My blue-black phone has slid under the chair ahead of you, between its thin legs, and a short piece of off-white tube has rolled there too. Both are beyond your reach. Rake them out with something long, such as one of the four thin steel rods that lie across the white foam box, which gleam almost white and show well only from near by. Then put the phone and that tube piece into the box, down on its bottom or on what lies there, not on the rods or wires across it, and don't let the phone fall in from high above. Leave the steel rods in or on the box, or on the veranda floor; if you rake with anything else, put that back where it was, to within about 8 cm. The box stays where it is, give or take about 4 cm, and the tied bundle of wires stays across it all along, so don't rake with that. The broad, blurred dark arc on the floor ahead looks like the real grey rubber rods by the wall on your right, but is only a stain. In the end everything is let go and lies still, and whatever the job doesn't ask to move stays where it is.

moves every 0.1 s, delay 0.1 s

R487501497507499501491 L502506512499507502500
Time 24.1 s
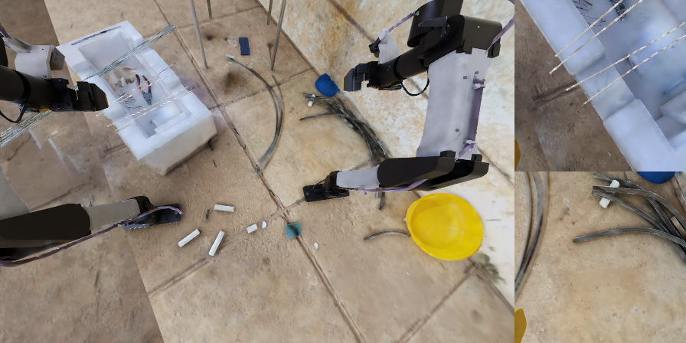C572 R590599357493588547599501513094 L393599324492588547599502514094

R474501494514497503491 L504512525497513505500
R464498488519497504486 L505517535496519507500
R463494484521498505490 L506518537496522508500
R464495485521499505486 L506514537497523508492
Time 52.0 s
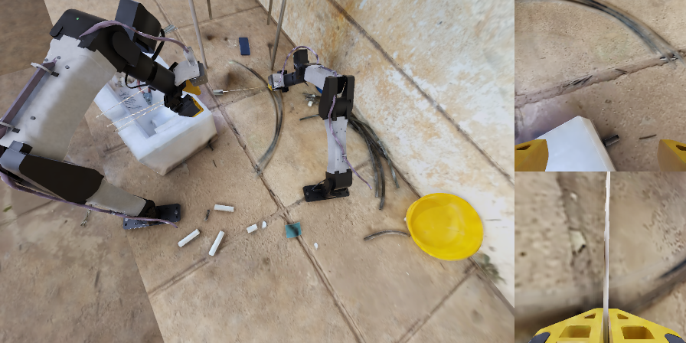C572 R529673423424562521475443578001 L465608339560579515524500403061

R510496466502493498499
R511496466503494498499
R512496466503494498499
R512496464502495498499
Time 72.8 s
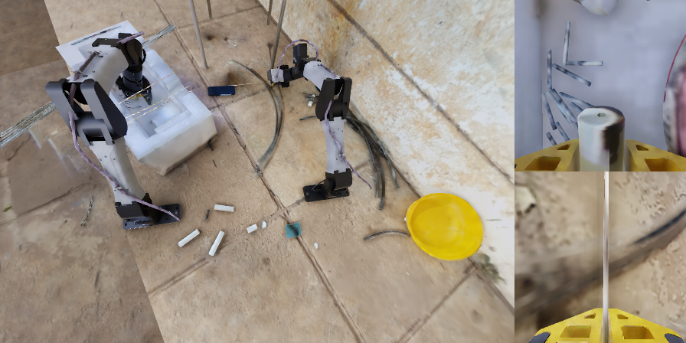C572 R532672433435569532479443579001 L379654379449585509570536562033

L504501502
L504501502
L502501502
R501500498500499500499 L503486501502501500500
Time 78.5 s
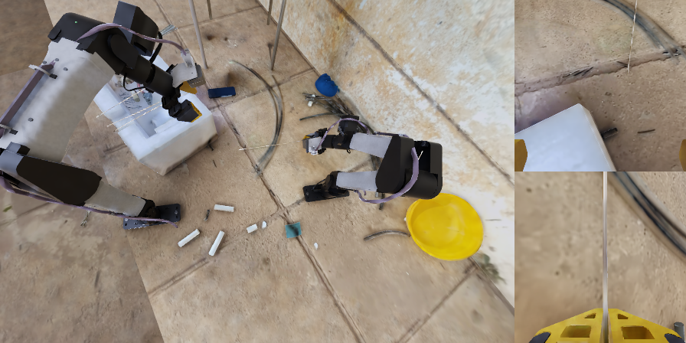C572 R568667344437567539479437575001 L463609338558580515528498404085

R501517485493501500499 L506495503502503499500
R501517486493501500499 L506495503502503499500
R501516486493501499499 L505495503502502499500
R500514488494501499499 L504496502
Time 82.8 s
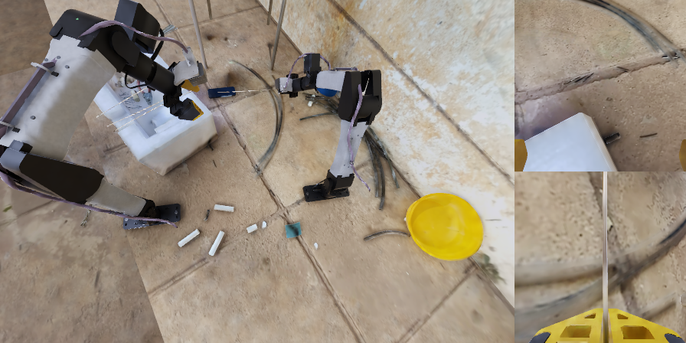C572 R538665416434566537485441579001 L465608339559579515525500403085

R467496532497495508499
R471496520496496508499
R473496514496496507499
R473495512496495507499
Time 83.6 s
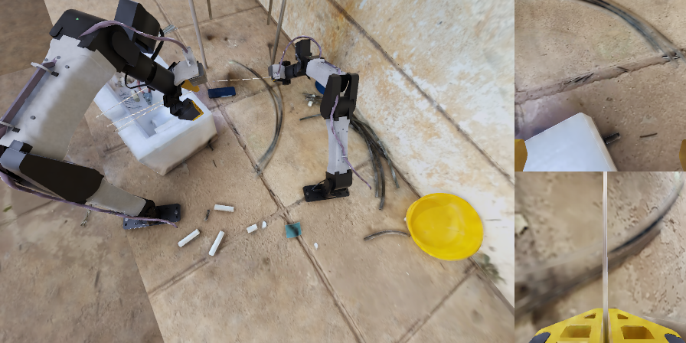C572 R531665432433565536484440578001 L465608339559579515525500403085

R477496502496496507499
R477496502496496508499
R478498501496496508499
R478499500496496507499
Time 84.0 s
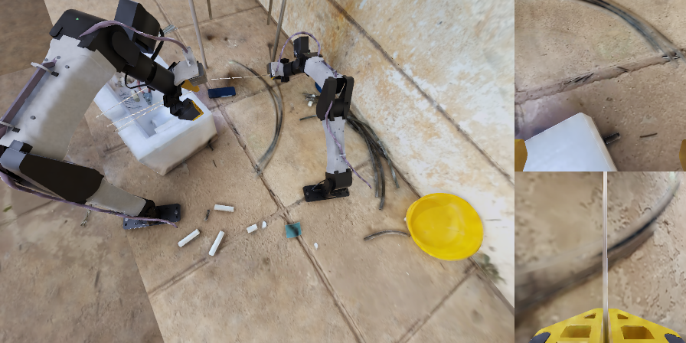C572 R529664436433565536483440578001 L465608339559579515525500403085

R479499497495496507499
R480498494496496507499
R481498493496496508499
R481498492496496508499
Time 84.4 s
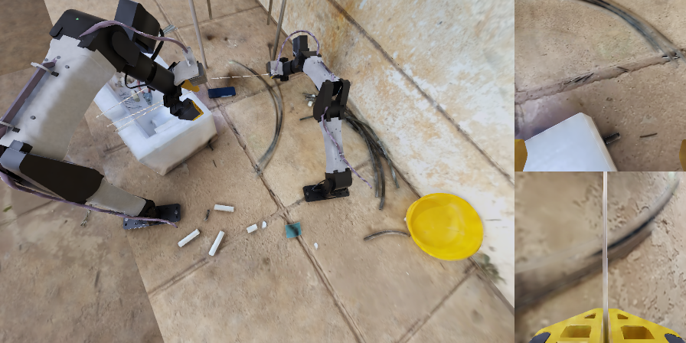C572 R529665437433566535483440578001 L465608339559579515525500403085

R481498492496496508499
R481498492496496508499
R483498493497496507499
R487497495498497506499
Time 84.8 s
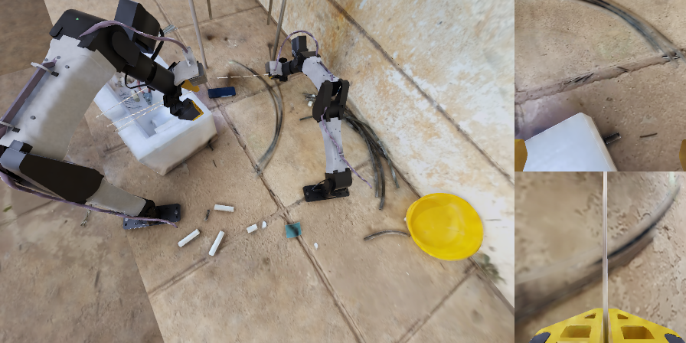C572 R526665435431564533483442580001 L465608339559579515525500403085

R493496497499498504499
R498495500
R500497501
hold
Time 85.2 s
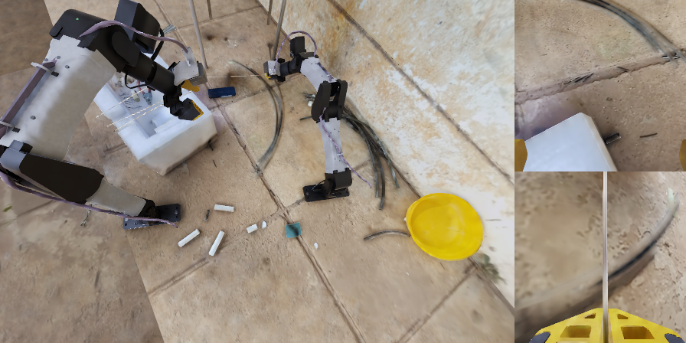C572 R524664435428562531484442580001 L465608339559579515525500403085

R502502499
R502503499
R502503499
R502503499
R502503499
R502503499
R502503499
R501503499
R501502499
hold
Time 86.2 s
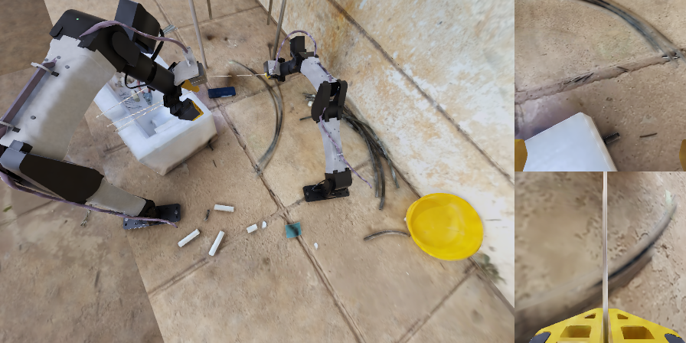C572 R524664435428562531484442580001 L465608339559579515525500403085

hold
R500497501
R500497502
R501497502
R501501502501503496499
R500506502502506493499
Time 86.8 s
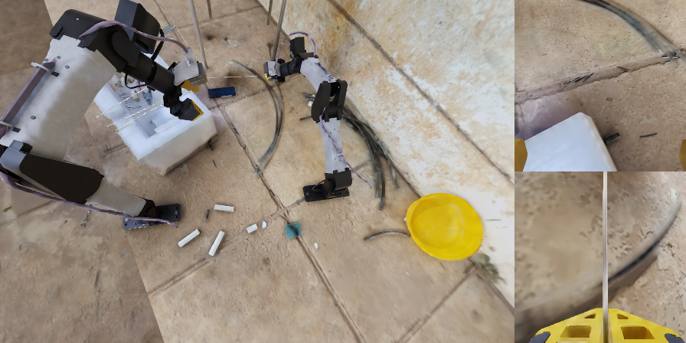C572 R524665434428563531484443580001 L465608339559579515525500403085

R501510502502508490499
R499503501503509489499
R497490505506506492499
R500500500500500500499
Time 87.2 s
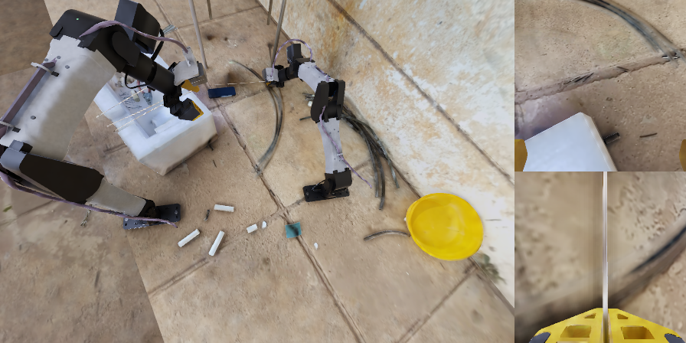C572 R525673434434568532483445582001 L465608339559579515525500403085

R500500500500500500499
hold
hold
hold
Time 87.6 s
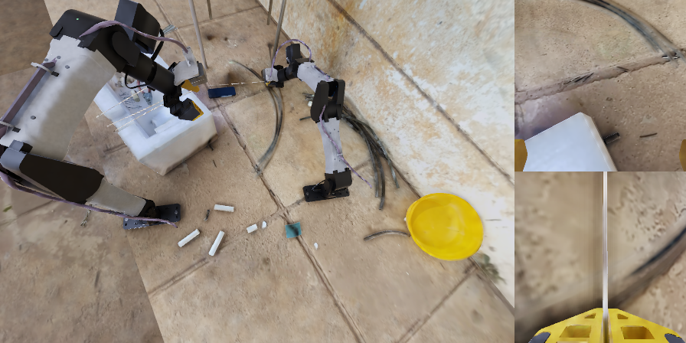C572 R525674433435569533483445582001 L465608339559579515525500403085

R499494500501500500499
R499488500
R499486500502501499499
R500483501503502498499
R501484501504503497499
R502485502505504496499
R502486503505505496499
R501488503505505496499
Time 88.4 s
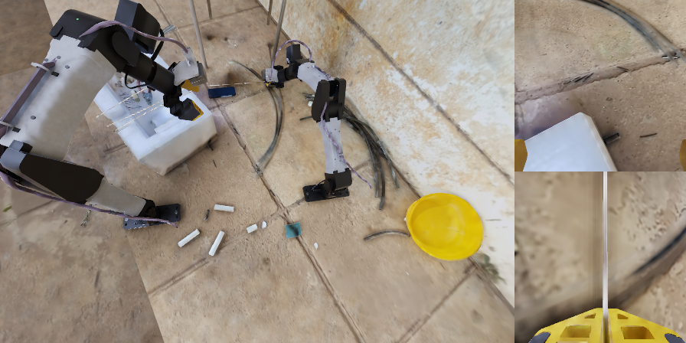C572 R525673433436569534484445582001 L465608339559579515525500403086

R502490502504503495499
R503491500504500495499
R503491498504498495499
R504492495504496495499
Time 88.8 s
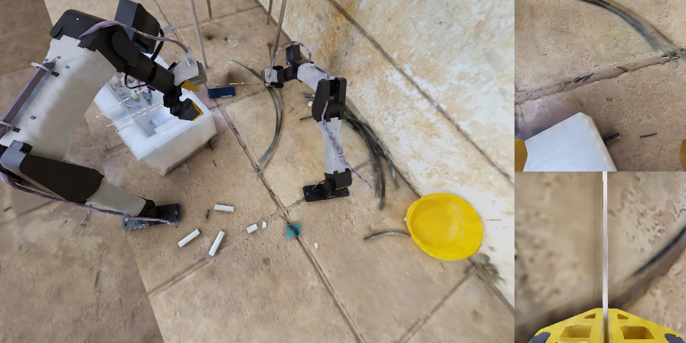C572 R525673433436568535484444581001 L465608339559579515525500403086

R504492492504493494499
R504493489504491494499
R504492488505489494499
R504492486505488495499
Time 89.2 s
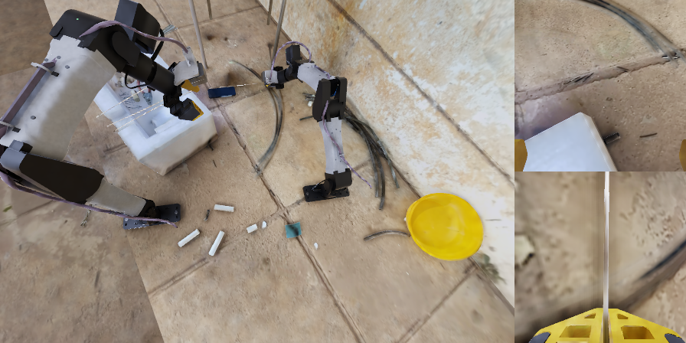C572 R525674431436570532477443579001 L465608339559579515525500403086

R504491484505487495499
R504491483505486496499
R505491484505487496499
R507491485505488497499
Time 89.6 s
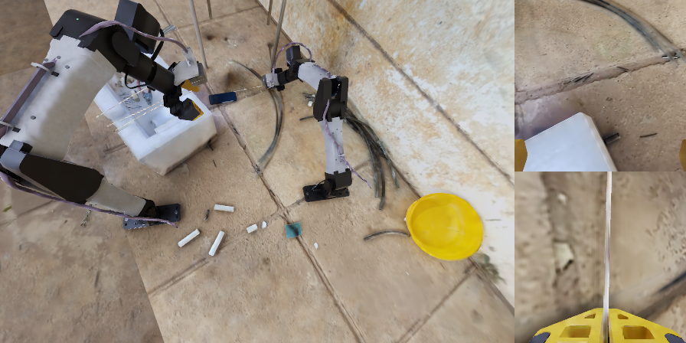C572 R525674426434571525467443576001 L465608339559579515525500403086

R508491486505490497499
R510491486504492497499
R511491485504493497499
R512492484504494497499
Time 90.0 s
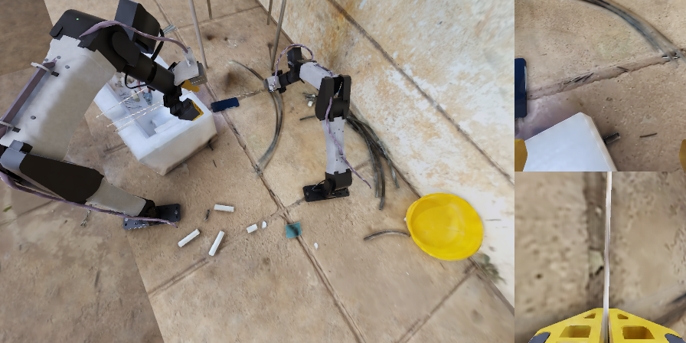C572 R526674422433571520462443573001 L465608339559579515525500403086

R513492482504495497499
R514492481505496497499
R515492480505497497499
R517492478505498497499
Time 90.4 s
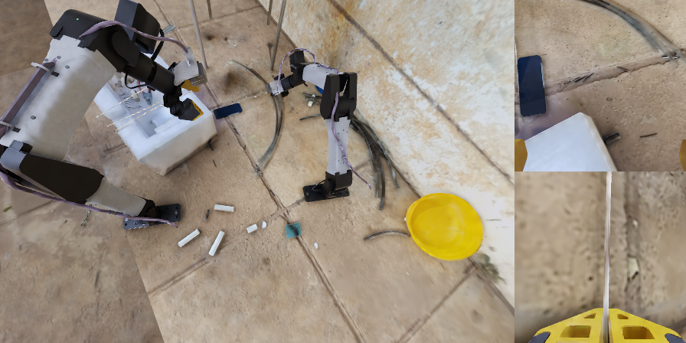C572 R529674414433572517458444571001 L465608339559579515525500403086

R519492475505499497499
R521492473505500497499
R522493472504500497499
R522492472504500497499
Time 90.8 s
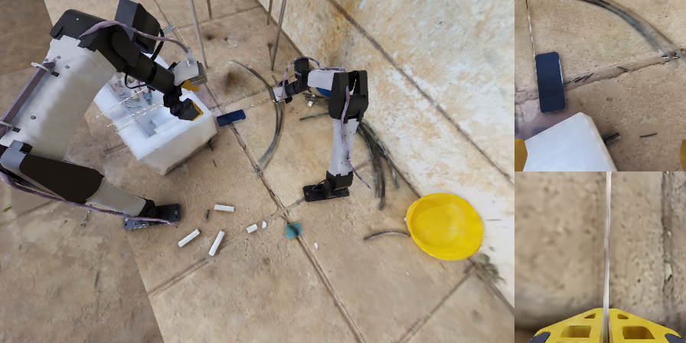C572 R534674404433572518458444571001 L465608339559579515525500403086

R522492471505500497499
R522493470505500497499
R522493470505501497499
R521493470505501497499
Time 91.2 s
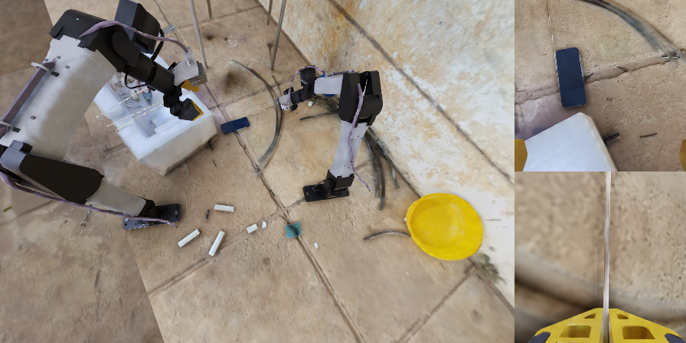C572 R540674394433572519459443572001 L465608339559579515525500403086

R521493469504501497499
R520493469504501497499
R520493470505501497499
R519493469505501497499
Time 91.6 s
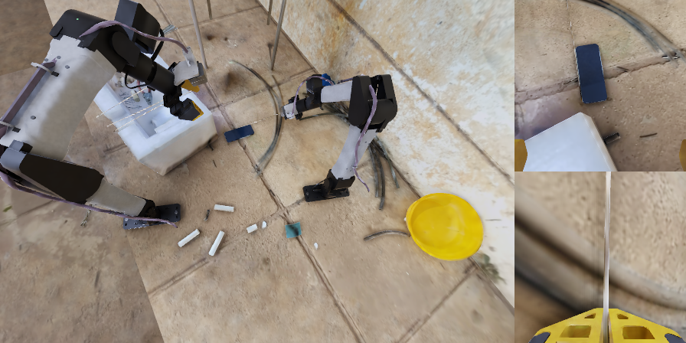C572 R545674384434573520460444573001 L465608339559579515525500403086

R518494468505501497499
R517494468505501497499
R515495468505501497499
R514496470504501497499
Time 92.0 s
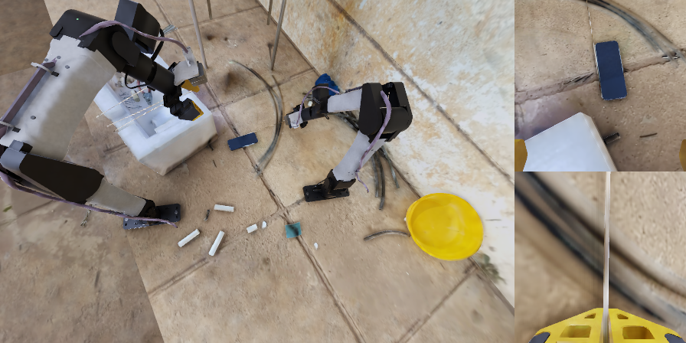C572 R550673372436573522461444573001 L465608339559579515525500403086

R511496479504500497499
R509497483504500498499
R509497485504500498499
R508497484504500498499
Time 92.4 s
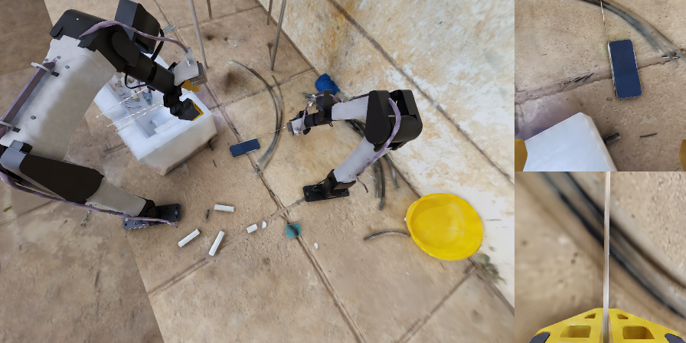C572 R553673364436573523461444573001 L465608339559579515525500403086

R507497488504500498499
R506497490504500498499
R506497492503500498499
R506498491503500498499
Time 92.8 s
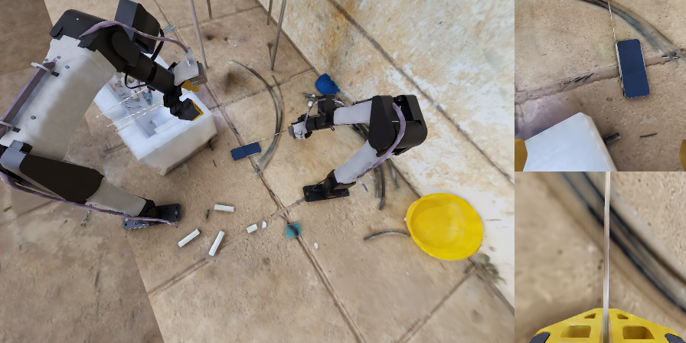C572 R554673360436573524461443573001 L465608339559579515525500403086

R506498491503500498499
R505498490503500498499
R505498492503500498499
R505498495503500498499
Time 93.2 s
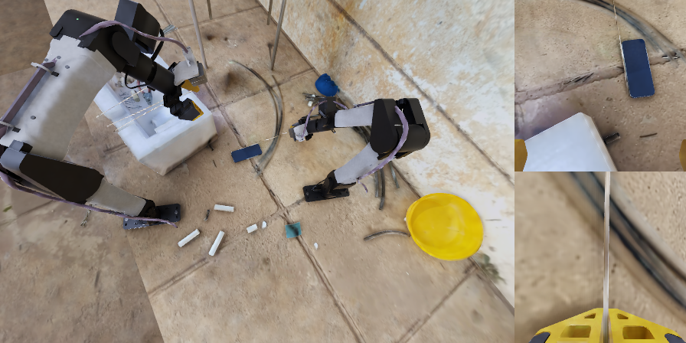C572 R554672358437574524461443573001 L465608339559579515525500403086

R504498498503500498499
R504499499503500498499
R504499499503500498499
R504499499503500498499
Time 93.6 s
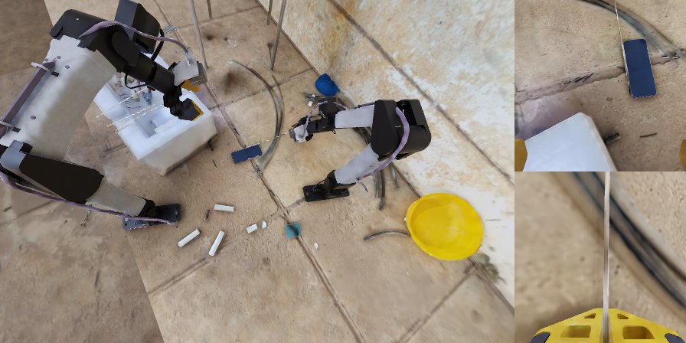C572 R554672357437574524461443573001 L465608339559579515525500403086

R504499499503500498499
R503500500
R503501501
R502501501
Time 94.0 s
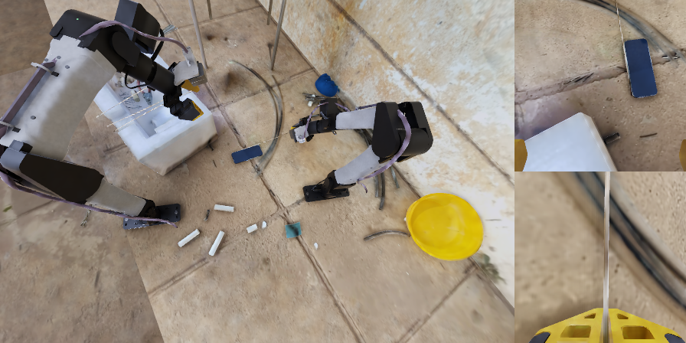C572 R555672357437573525461442571001 L465608339559579515525500403086

R502501500
R502501500
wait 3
R500501503500502499499 L508512496499500502500
R499501506500504499499 L516524493499499504500
